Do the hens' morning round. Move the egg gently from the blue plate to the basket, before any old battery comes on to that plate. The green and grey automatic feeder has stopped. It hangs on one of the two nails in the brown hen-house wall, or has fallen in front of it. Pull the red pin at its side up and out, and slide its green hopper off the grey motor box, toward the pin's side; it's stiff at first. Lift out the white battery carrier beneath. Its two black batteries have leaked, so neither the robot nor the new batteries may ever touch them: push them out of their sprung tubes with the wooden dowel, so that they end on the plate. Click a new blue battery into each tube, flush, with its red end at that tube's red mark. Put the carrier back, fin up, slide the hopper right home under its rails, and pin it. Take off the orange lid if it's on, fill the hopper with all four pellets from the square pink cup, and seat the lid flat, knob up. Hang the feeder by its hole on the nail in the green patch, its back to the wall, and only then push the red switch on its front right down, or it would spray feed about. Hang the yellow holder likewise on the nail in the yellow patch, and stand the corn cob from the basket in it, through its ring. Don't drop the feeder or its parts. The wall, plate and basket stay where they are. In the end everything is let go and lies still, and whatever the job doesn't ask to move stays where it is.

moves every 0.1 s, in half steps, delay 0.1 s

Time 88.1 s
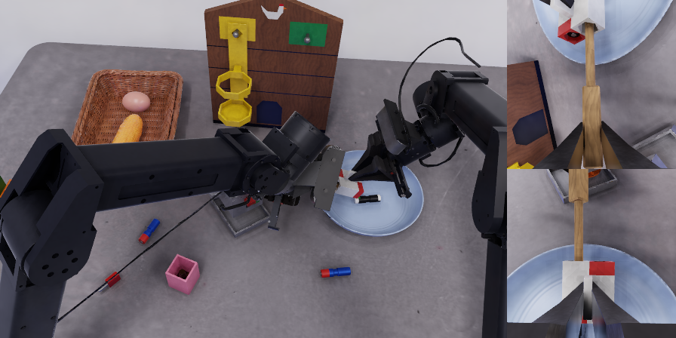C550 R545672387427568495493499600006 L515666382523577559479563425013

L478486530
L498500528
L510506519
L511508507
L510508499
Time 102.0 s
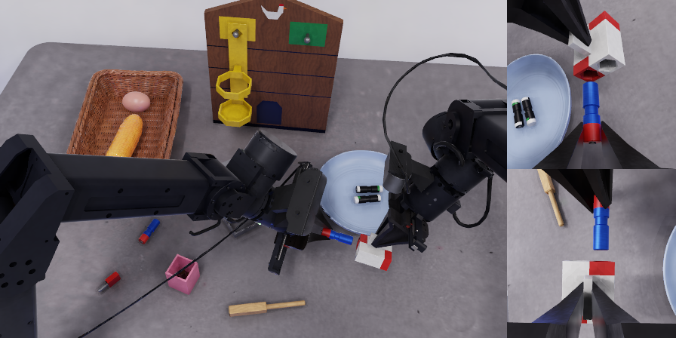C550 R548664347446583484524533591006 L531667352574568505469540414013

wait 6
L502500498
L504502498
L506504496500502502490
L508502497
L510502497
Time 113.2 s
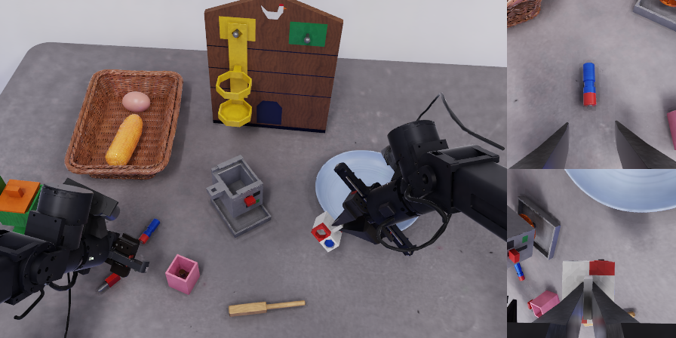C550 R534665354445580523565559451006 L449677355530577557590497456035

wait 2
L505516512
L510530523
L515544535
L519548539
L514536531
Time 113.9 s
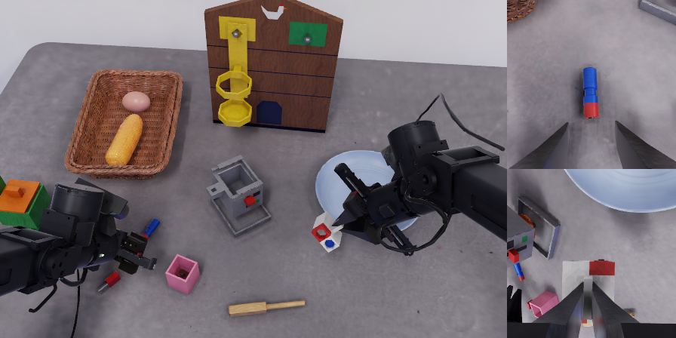C550 R534665354445580523565559451006 L452686361531578555589497455035

L508520523
L503508514
L500504504
hold
L498504498
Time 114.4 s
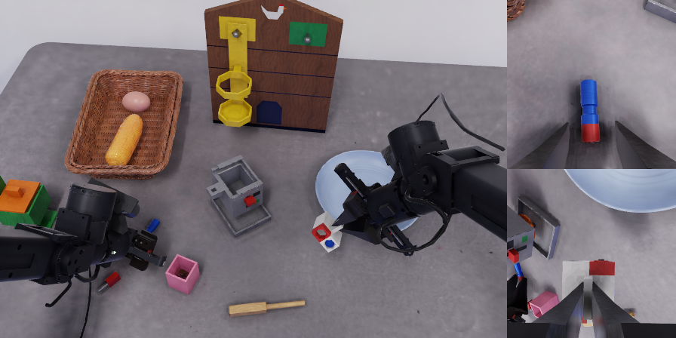C550 R534665354445580523565559451006 L453687363531577556589497455035

L496504498
L496504498
L498504498
hold
hold
hold
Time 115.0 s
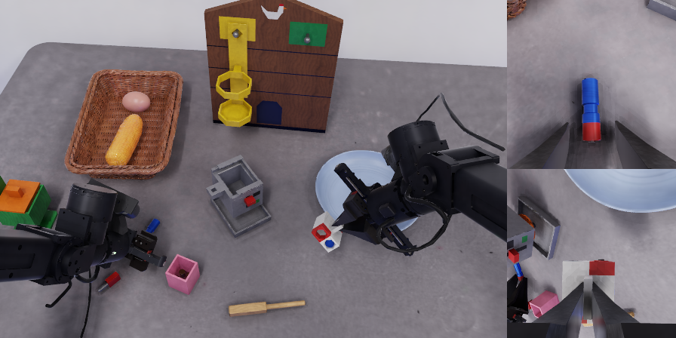C550 R534665354445580523565559451006 L453688363531577556590497456035

hold
L500500500500500500465
L500500500500500500465
L500500500500500500479
L500500500500500500488
L500500500500500498488
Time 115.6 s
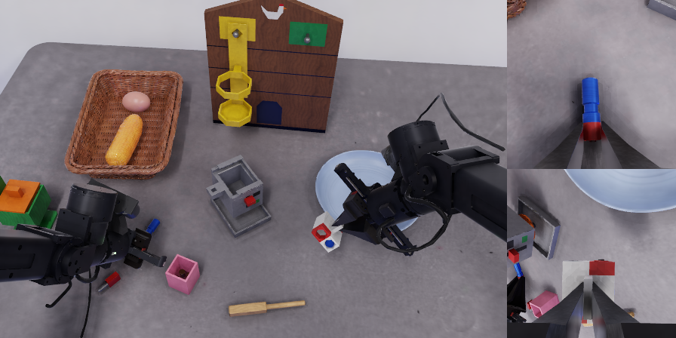C550 R534665354445580523565559451006 L453688363531577556590497456013

L500500500500500500488
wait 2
L500490500
L500480500
L512452495500498494490
L521434490497496490490
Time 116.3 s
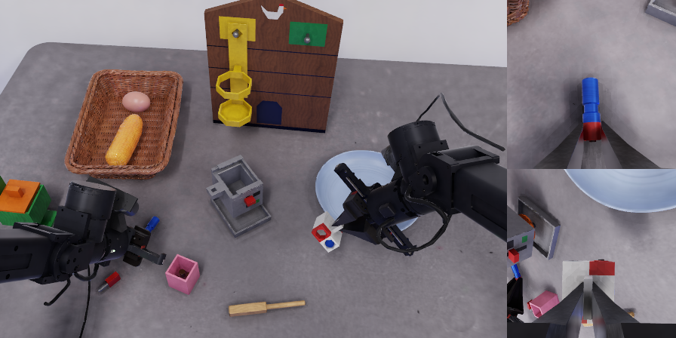C550 R534665354445580523565559451006 L454684363531576557590496456013

L556428474490490473490
L587434457481486459490
L606440448474482450490
L612444447470480446490
L614450447464478447490
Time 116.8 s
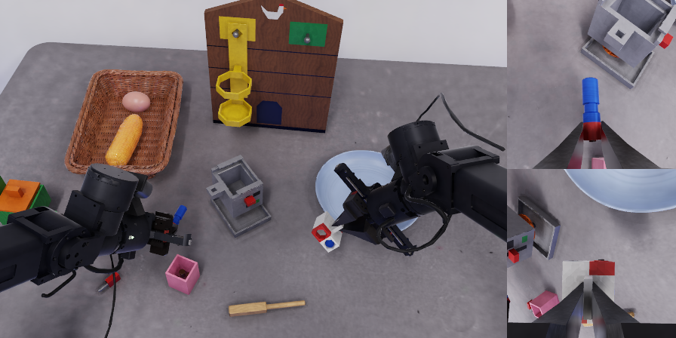C550 R534665354445580523565559451006 L474667355548571552587465467013

L616454449462480447490
L618458449456480447490
L621462451454482449490
L625466450448484450490
L624472448444486452490
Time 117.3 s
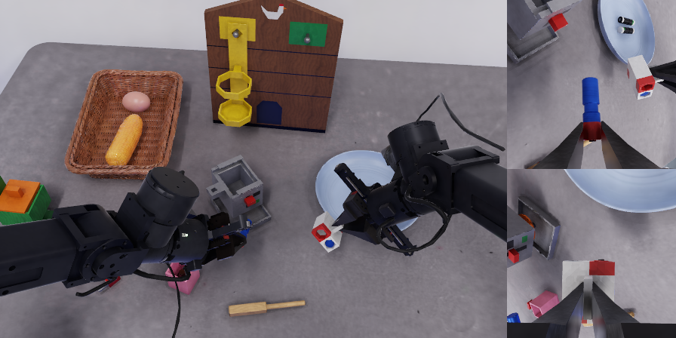C550 R534665354445580523565559452006 L503659342569563536568427497013

L617482459447488460490
L608492470451490466490
L570500497468492478490
L535504515485496489490
L514502523
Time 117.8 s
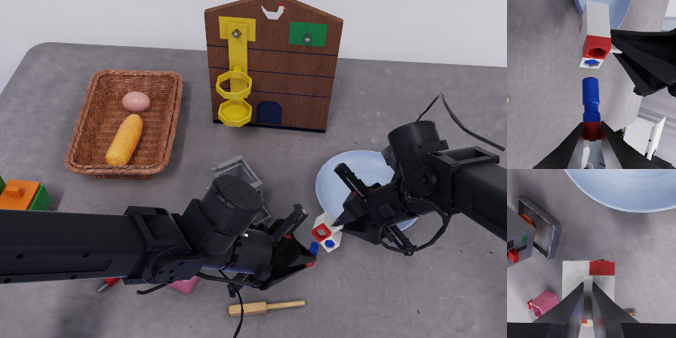C550 R534665354445580523565559452006 L523659336580556521551418526013

L508504519
L505502512
L505498508
L504496506
L504498504
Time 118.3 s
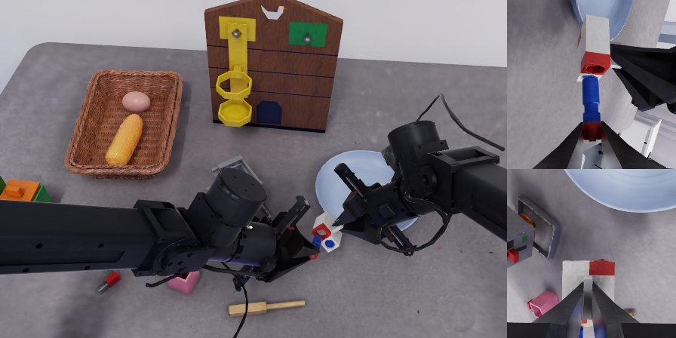C550 R534665354445580523565559452006 L524660339580556522550418527013

hold
hold
hold
hold
L502498502504502498490
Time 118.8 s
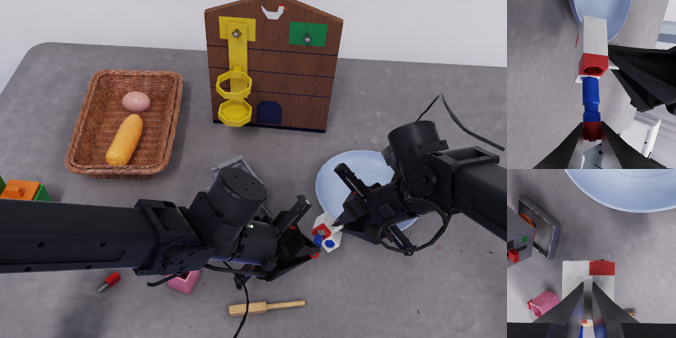C550 R534665354445580523565559452006 L524660340580555522550417526013

L504500504
L504504506
L502506506
L503504508
L505502510
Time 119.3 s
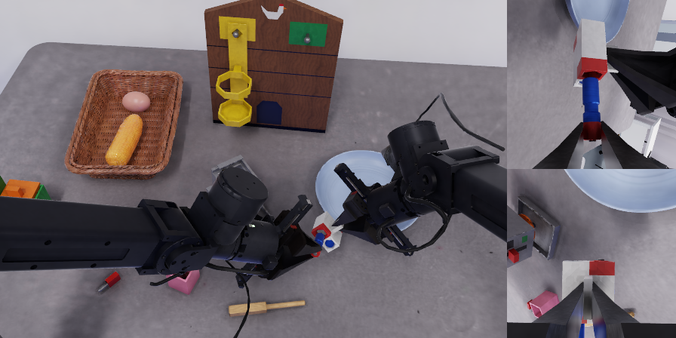C550 R534665354445580523565559452006 L525661341581555522550417525013

L505502508
L502502504
hold
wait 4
L500500504
L501502508
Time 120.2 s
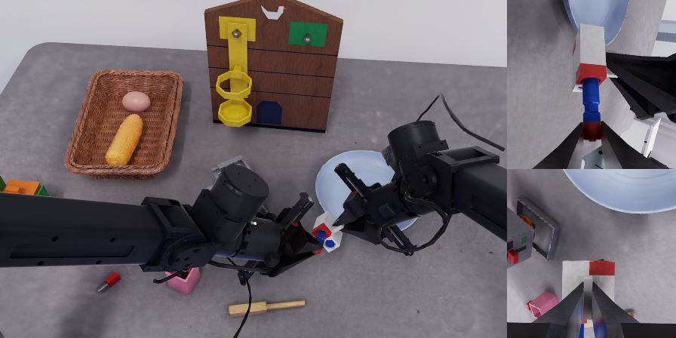C550 R534665354445580523565558451006 L525661342581554522549417525013

L505506518
L508510525
R494498496 L506512532
R498500498 L508512525
R504502502 L507508515
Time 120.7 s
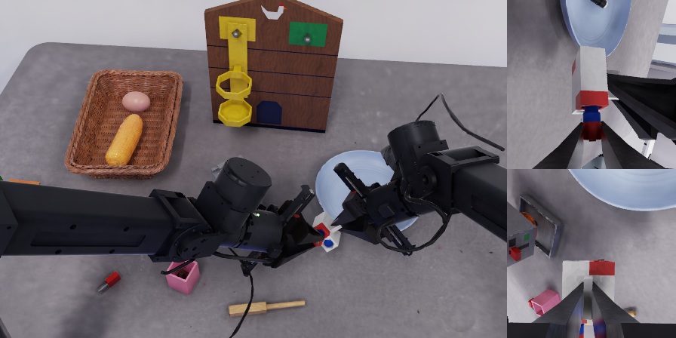C550 R534665354445580524565559452006 L527663347581554521549417525013

L505506510
R494498496 L501502508
R494498496 L498502506
hold
hold
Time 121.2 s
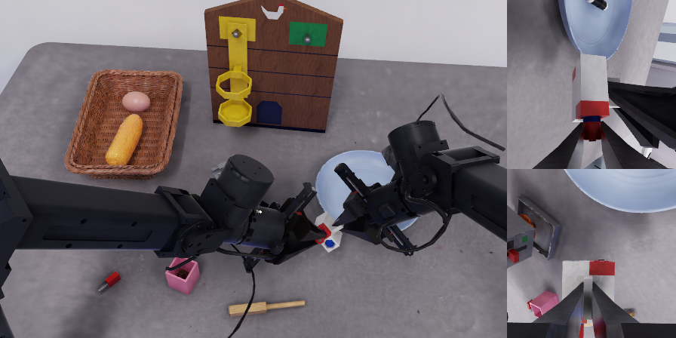C550 R534665354445580523565559452006 L527664348581554521549417525013

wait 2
L500498500502498500514
L500498500502498500509
L500500502502498500506
R504500502 L498504500
R504500502
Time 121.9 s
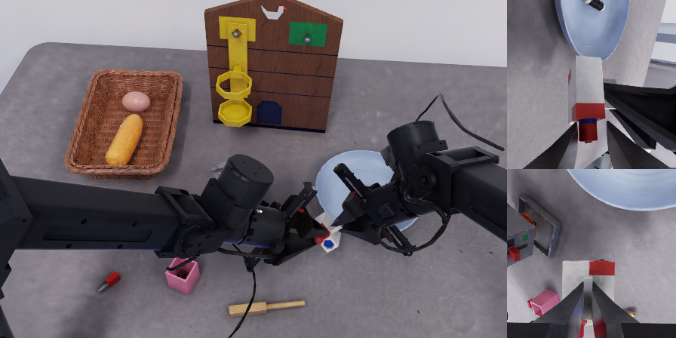C550 R534665354444580523565559452006 L528664348582554522549416524022

R504500502
L496500494
L493496488
L494488476
L494486468
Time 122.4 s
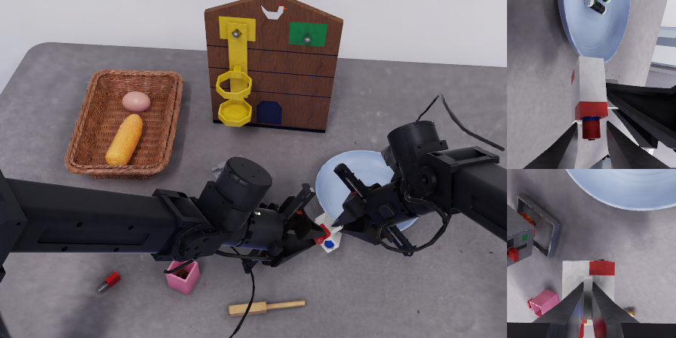C550 R534665354445580523565559451006 L526663347581554524549416524022

L496490472
L496496478494502500500
L499500486
L499500490
L501500492
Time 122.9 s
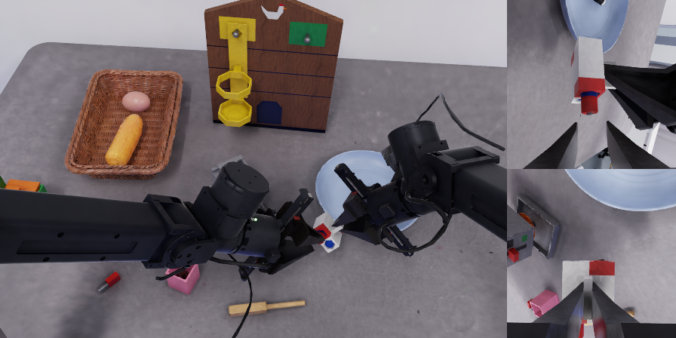C550 R534665354445580523565559451006 L525661344581554523549416525022

L501500492
L501500492
L501500492
L502500494
L502498496
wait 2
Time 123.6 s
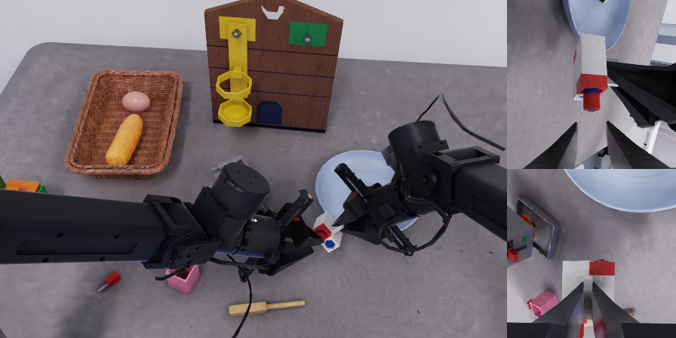C550 R534665354445580523565558451006 L525662343581555523549417525022

hold
hold
L500500500500500500478
L500500500500500500478
L500500500500500500491
hold
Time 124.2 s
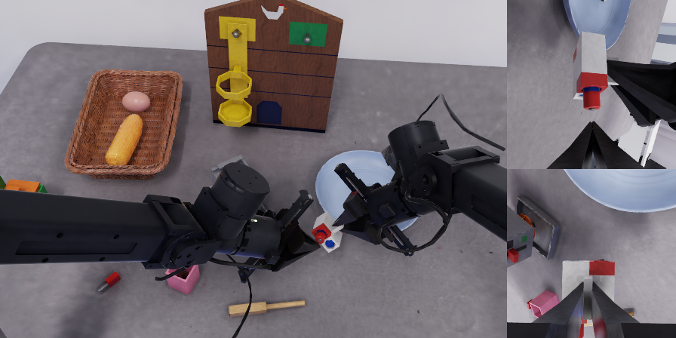C550 R534665354445580523565558451006 L525662343581555522549417525000

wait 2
L502500504
L502502506
L505508516
L508514521
L508512525
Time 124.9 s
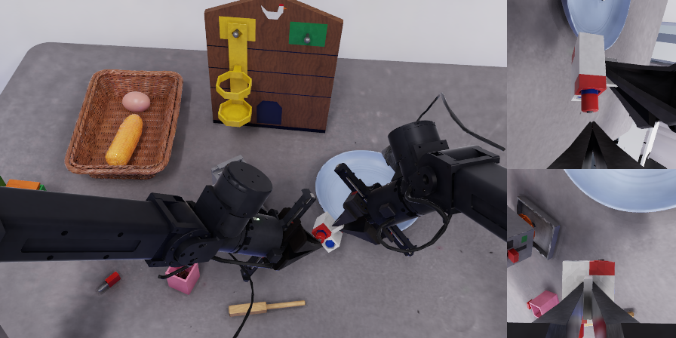C550 R534665354445580523565558451006 L527663345581555522550417526000

L508508525
L506506522
L503506516
R496500498 L501504512
L499504510
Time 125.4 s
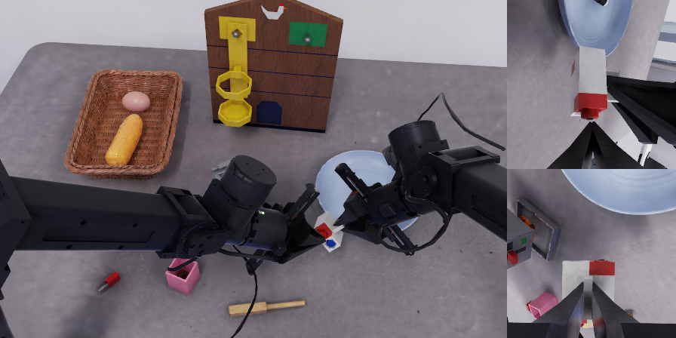C550 R534665354445580523565558451006 L528664347581555520549417526000

L499502510
L499502510
L499502508
L499504508
L499502508
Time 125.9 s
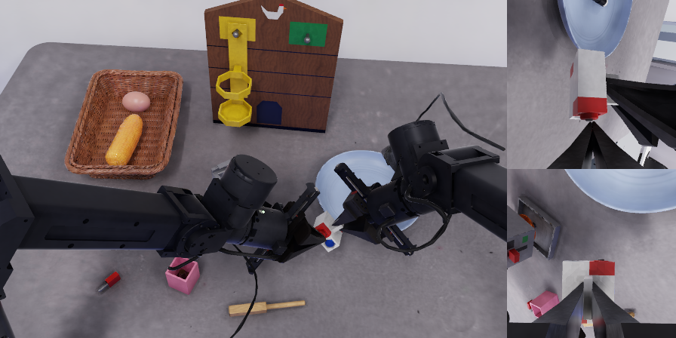C550 R534665354445580523565559452006 L528664348581554520549417526000

L498502506
hold
hold
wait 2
L497496492500500500540
L495492484500500500540
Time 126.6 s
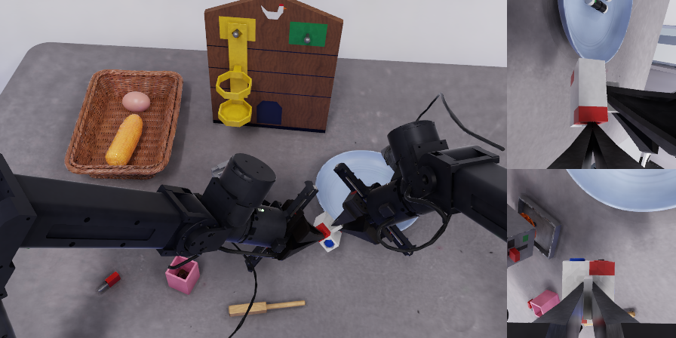C550 R534665354444580523565559452006 L528664349581555522549417526010

R494494504502496494496 L477486464500500500540
R483484509505490492496 L460480451502500500540
R464464523515476481496 L416492448502498502540
R448452534522464472496 L380504455502498502528
R435450541527454464496 L363512460504498504511
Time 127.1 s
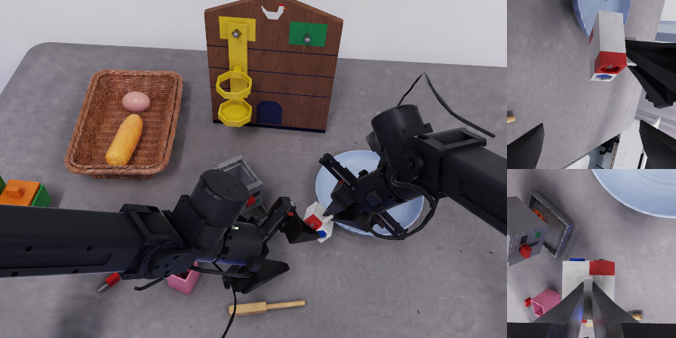C550 R527658359449583522576555466006 L513661339580554524549416524084

R433456543529448460496 L362510458504500504500
R433466545531446458496 L366510454506502504500
R435472545531446458496 L366514450508504505500
R435482547529446456496 L364516448511504507500
R435488547529446456496 L363518444511504509500
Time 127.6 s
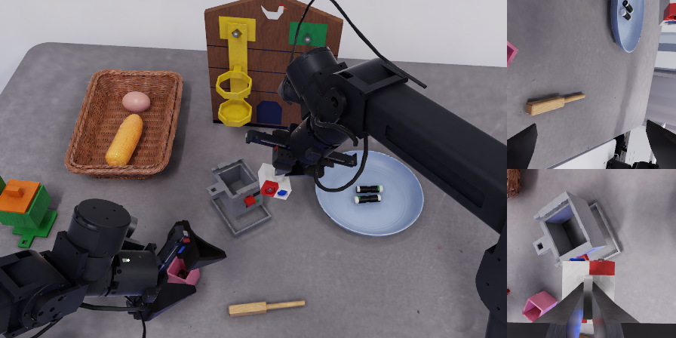C550 R508648372465590525593532515006 L479662331579553532550415517085

R437502545529444456496 L365522440515502511500
R437510547529444456496 L367524436521504512500
R460530533519460466496 L381532439524508520500
R491528513509482481496 L436508451527512510500
R506512506503496492496 L486492471524516504500
